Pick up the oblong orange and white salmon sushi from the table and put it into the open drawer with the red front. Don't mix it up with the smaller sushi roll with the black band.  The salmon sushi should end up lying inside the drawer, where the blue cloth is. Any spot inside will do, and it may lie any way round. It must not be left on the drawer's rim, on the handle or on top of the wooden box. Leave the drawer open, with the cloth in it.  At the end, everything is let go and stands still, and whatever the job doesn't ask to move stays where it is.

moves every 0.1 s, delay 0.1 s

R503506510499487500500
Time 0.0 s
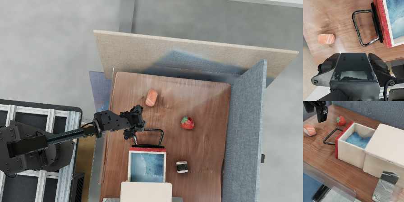C582 R489740266509599506536491593056

R507511516498474499500
R506514519497468500500
R507513519497466499500
R506511518498465499500
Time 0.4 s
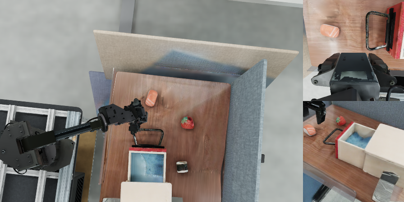C582 R490745271504600506503494600056

R506510517498465499500
R506509516498466499500
R506509515497466499500
R506510515497466499500
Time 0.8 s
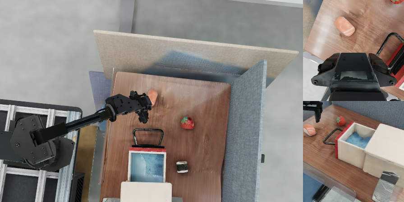C582 R492749278501600505454496589056

R506511516497466500500
R506511518498465500500
R506512518498465500500
R506512517497471499500
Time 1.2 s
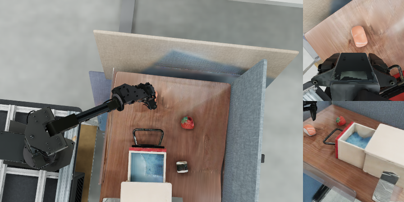C582 R495755287498600505414496551056

R505512516497476499500
R503506509498486500500
R501501501498495500500
R502497497
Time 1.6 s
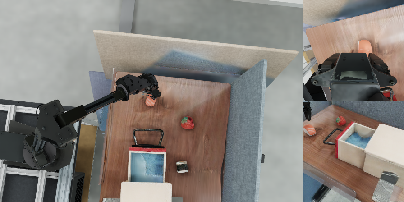C582 R495758292497600502406497533056

R502497496
R502497497
R503496497
R502497498
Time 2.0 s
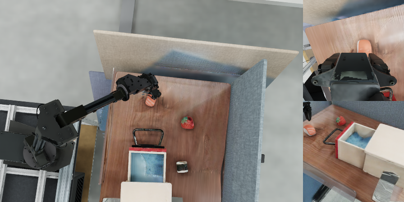C582 R495758292497600502405497532056

R501498498
hold
hold
R509511492
R517522485
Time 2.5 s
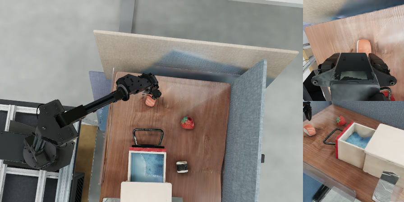C582 R496758292497600501405497530056

R513529489
R509533490
R504526495
R500520497
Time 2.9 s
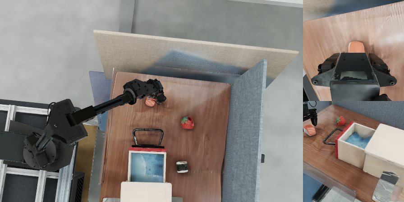C582 R500768289498600501405498530056

R501511498
R501505499
R502502499
R501502498
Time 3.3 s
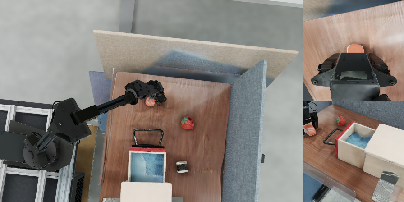C582 R500771289498600501405498530056

R500503498
R502502498
hold
hold
hold
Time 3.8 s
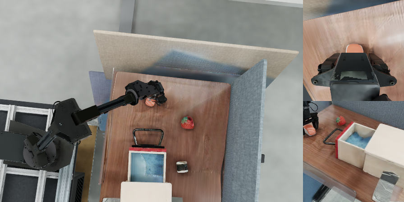C582 R501771289498600501405498530056

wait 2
R500500500500500500460
R500500500500500500460
R499500501501500500460
R499500501501500500470
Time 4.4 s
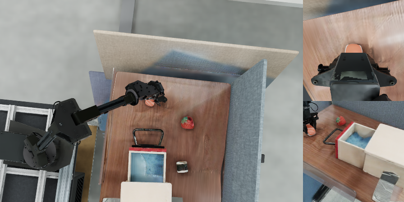C582 R501771289499600502405498530030

R500499501500501499470
R500499500500500500470
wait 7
R499483499
R499464499
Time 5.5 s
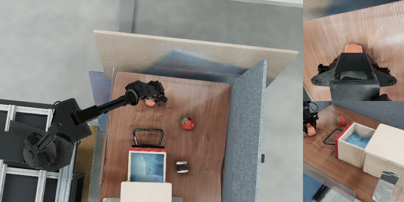C582 R500771289498600501405498530030

R498454484500502500490
R499446472501503498490
R499454454501505498490
R498466441500507499490
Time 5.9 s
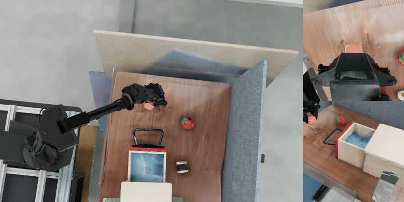C582 R500755282498600501405498531030

R497472435500508500490
R498473434500508500490
R497481433500508500490
R496488433500508499490
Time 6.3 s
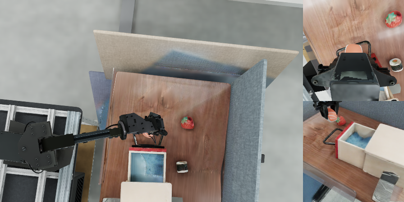C582 R500744258499600501407499536030

R495502441500508500490
R495512451500507500490
R496514464500504501490
R497513474
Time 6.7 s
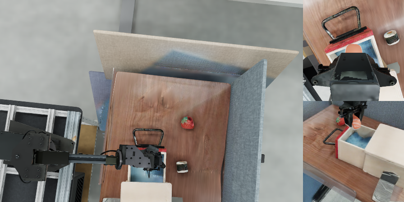C582 R499744237500600501409499542030

R498508486
R499504495
R500502499
R500502501
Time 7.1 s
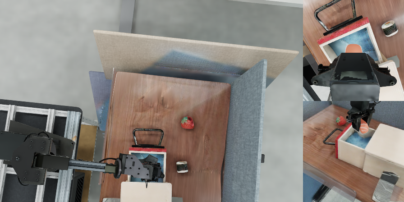C582 R498745232500600501410500544030

hold
R500502500
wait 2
R499513499
R498527497
R496530497
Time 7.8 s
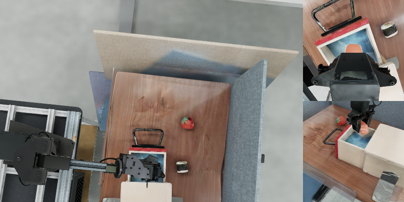C582 R499749232502600500410501543030

R497527499
R499520500
R499515500
R500508500
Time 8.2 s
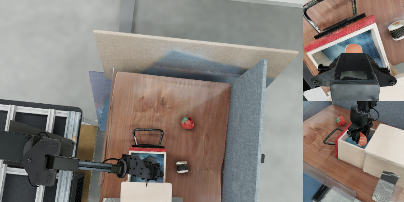C582 R498759232501600501410500544030

R498503500
hold
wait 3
R500500500500500500516
R500500501500500500516
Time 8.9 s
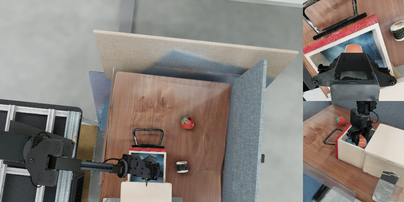C582 R498760232500600501410500544031

R500500500500500500513
hold
hold
hold
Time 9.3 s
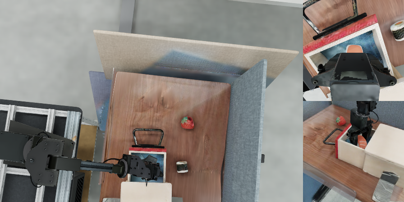C582 R498760232500600501410500544045

hold
R500485500
R501471500
R500458500
R500451500
R489457502
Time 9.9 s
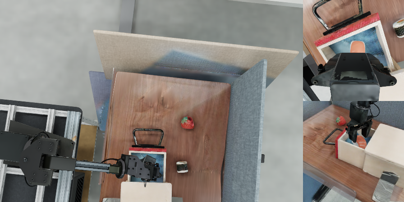C582 R496749232495600501410495544045

R478466502
R476475502
R477484502
R486491502
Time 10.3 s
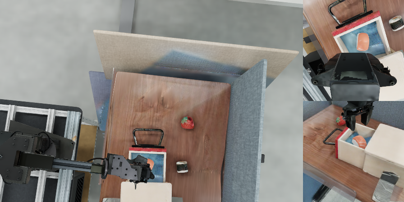C582 R490739232499600501410499544045

R495495501
R498499500
R498499500
R498499500
hold
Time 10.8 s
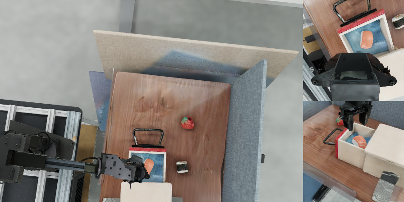C582 R487737232499600501410499544045

hold
hold
hold
hold
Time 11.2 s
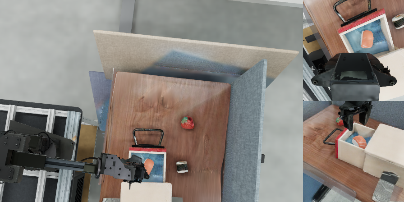C582 R487737232499600501410499544045

hold
hold
hold
hold
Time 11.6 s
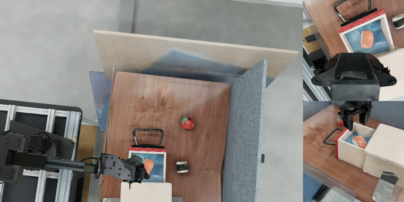C582 R487737232499600501410499544045

hold
hold
hold
hold
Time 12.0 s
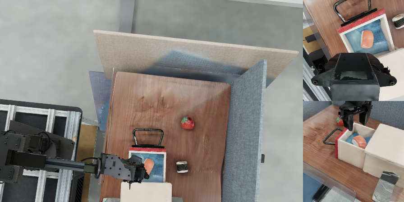C582 R487737232499600501410499544045

done
